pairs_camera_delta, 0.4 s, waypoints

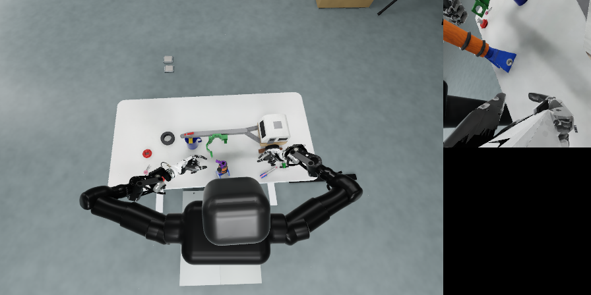R 199 65 1160, -84 31 45, 32 -38 87, 31, tips -17 118 199, -17 166 214, -29 117 165, -49 121 160, -70 124 156. L -79 76 1049, 100 -7 -1, -3 -60 80, 51, tips 19 95 206, 20 175 208, 30 114 158, 51 119 153, 72 125 149. Camera 1207, 1 -35 -94

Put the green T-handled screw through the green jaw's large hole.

R: position x=+64 y=-7 z=+29 rotation rx=-7.4 ry=+14.2 rz=+7.8 grip=-1 thumb thumb_x=+0 thumb_y=+1 thumb_z=+0 | L: position x=-4 y=+2 z=-2 rotation rx=-12.7 ry=+5.8 rz=-11.7 grip=-1 thumb thumb_x=+0 thumb_y=+0 thumb_z=+0 index index_x=+0 index_y=+0 index_z=+0 middle middle_x=+0 middle_y=+0 middle_z=+0
